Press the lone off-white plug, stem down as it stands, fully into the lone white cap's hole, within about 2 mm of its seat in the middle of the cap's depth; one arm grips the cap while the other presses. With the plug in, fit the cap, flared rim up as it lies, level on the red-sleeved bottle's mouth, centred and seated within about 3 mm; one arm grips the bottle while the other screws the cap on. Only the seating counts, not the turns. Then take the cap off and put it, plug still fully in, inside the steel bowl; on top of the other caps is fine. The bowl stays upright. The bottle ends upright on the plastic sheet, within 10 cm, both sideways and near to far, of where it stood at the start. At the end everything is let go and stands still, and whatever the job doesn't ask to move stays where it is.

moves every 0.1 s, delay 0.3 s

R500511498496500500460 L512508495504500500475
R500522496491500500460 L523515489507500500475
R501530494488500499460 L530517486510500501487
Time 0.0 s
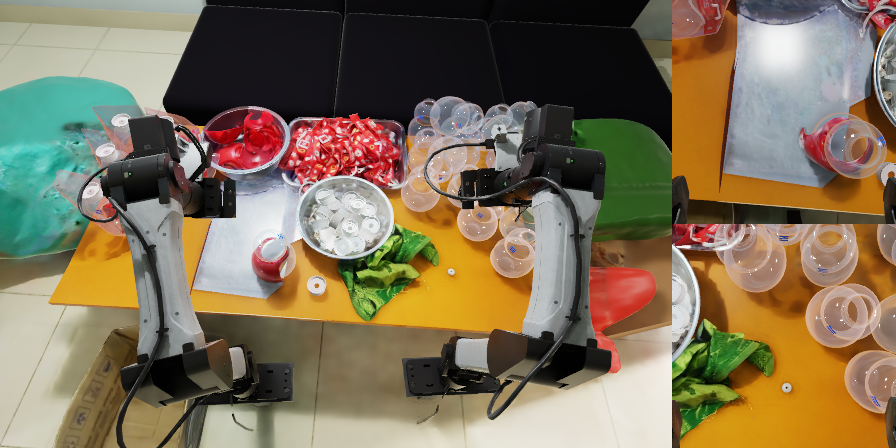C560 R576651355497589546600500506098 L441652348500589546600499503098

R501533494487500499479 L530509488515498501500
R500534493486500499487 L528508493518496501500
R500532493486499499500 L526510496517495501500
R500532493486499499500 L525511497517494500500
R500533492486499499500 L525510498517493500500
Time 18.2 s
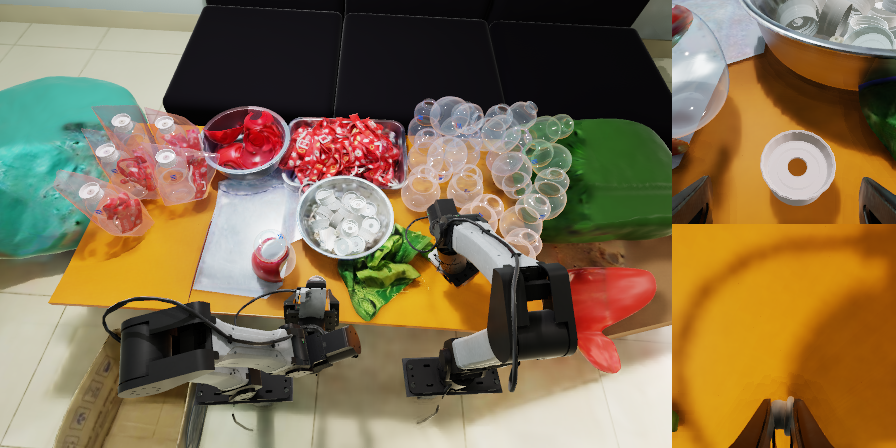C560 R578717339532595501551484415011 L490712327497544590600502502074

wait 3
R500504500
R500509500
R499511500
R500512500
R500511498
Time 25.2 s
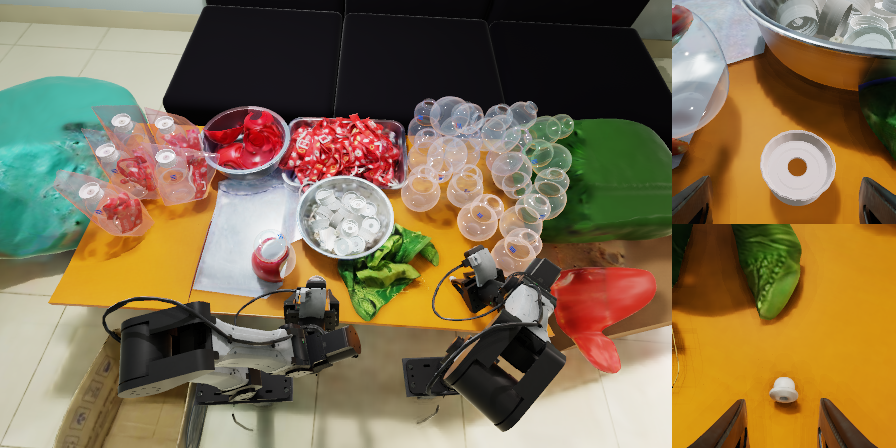C560 R579715337465573558587502550035 L490712327498543590600501502074

R497509505503506502500 L505512508
R498508505502505501500 L505511507499503499500
R500507504502505500500 L504511505498503499500
R501507504502504500500 L504510505498503499500
R501509502501503500500 L504510505
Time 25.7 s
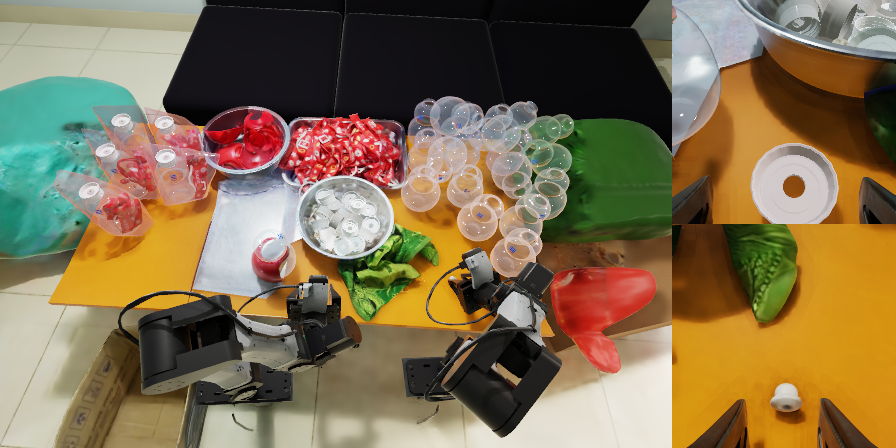C560 R578718338468571562589501545035 L491715331496542591600502504074

R501507501 L502509503
R500506501 L501508502
R499506500 L501508501
R498506499 L500508500
R498506499 L499508499
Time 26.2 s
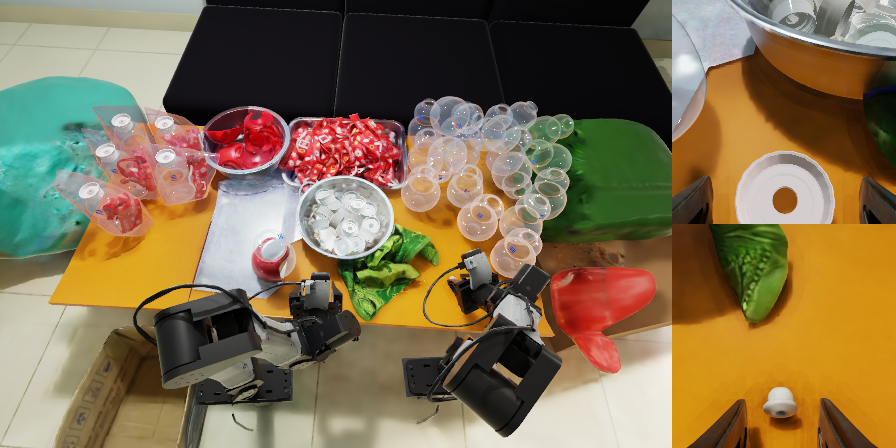C560 R579719339470570564591500542035 L492717334497542591600501503074

R498505499 L499507498
R498505499 L498507498
R498504499 L497507498
R497504499 L497507498
R497504499 L497507498
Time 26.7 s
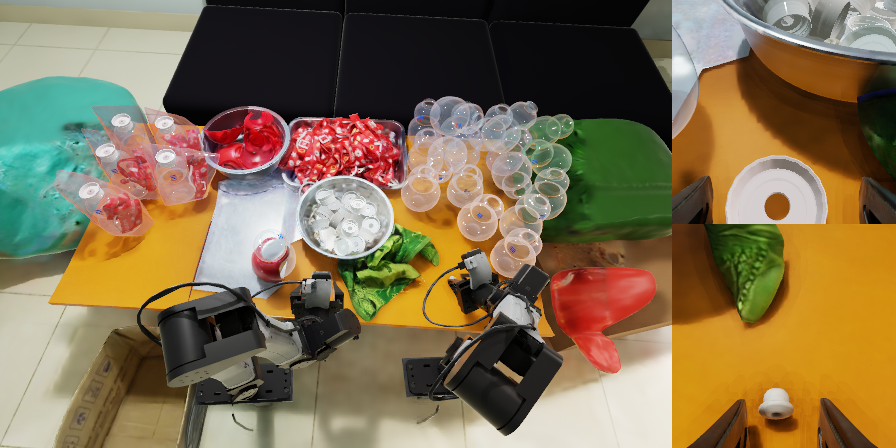C560 R579720339470570565591500542035 L493717334498542591600500502074

R497504499 L497507498
R498504499 L497507498
R498504499 L498506498
R498504499 L500504499
R498503499 L500503500
R498503499
R498503499
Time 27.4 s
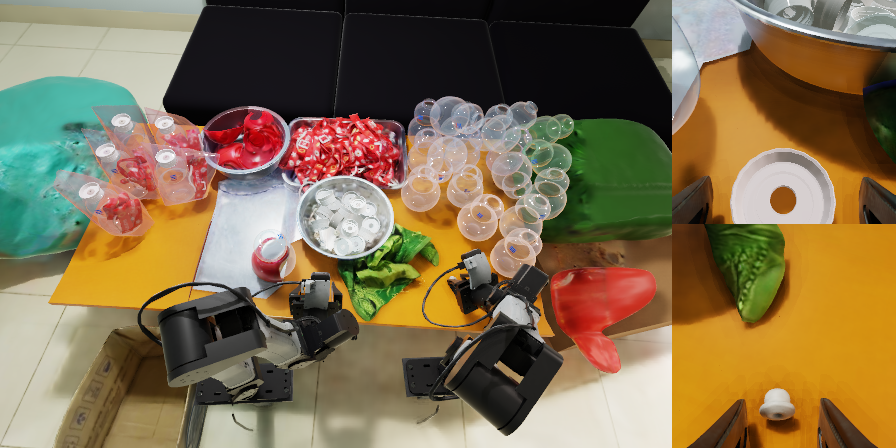C560 R579720339470570565591500542035 L492718334498543590600501501074

R498503499
R498503499
R498503499
R498503499
R499502499
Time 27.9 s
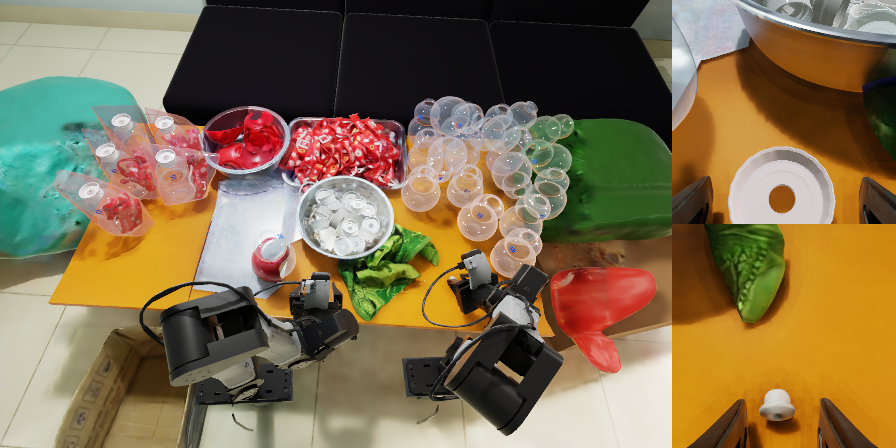C560 R579720339470570565591500541035 L492719334499544590600501501074

hold
hold
hold
R500500500500500500494 L500500500500500500494
R500500500500500500494 L500500500500500500494
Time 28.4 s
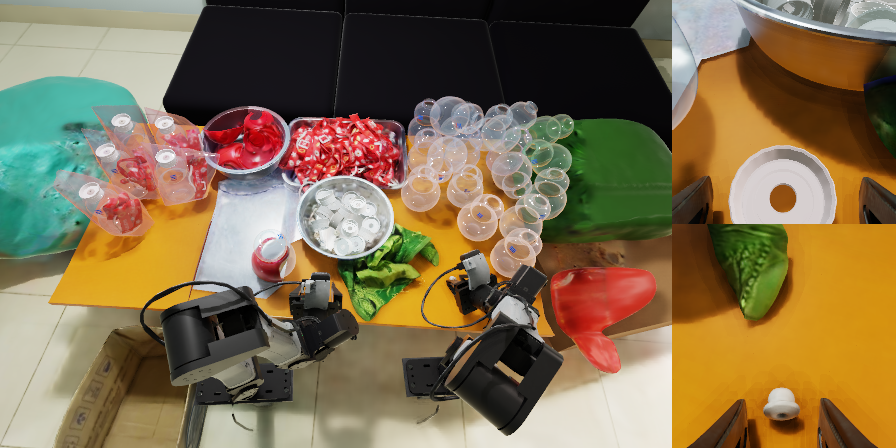C560 R578721339470570565591501541035 L492719334499544590600501501074

R500500500500500500489 L500500500500500500489
R500500500500500500489 L500500500500500500489
R500501500500500500489 L500500500500500500489
R500500500500500500489 L500500500500500500489
R500500500500500500490 L500500500500500500489
R500500499500500500492 L500499500500500500489
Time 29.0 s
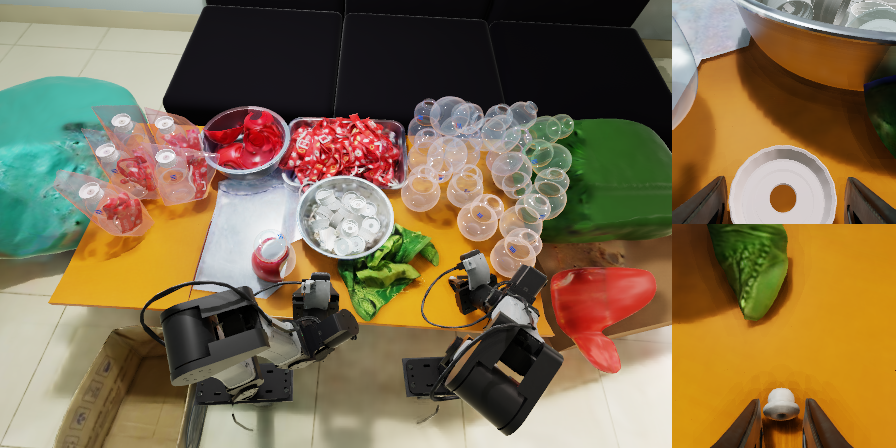C560 R578721339470570565591501541020 L492719334499544590600501501058

R500500499500500500495 L500500500500500500489
R500500499500500500495 L500500500500500500494
R500500499500500500504 L500500500500500500494
R499492499497503501500 L501495500500501500494
R498484499494505501500 L502490500500502500504
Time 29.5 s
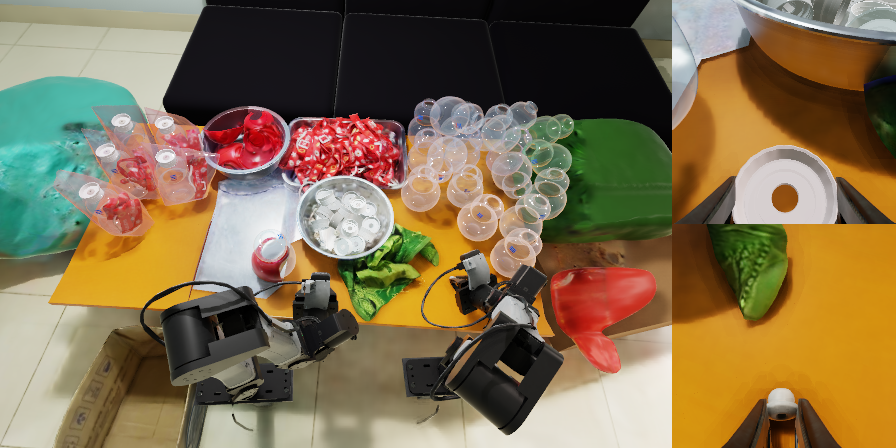C560 R578721339470570565591501541015 L492719334499544590600501501048

R497470498488510502500 L503481500500503500500
R499457499483514502500 L503474501500505501500
R493458497479518504500 L506472501500506502500
R486466493475521505500 L509473501499507503500
R478481489472523506500 L513480500499509504500
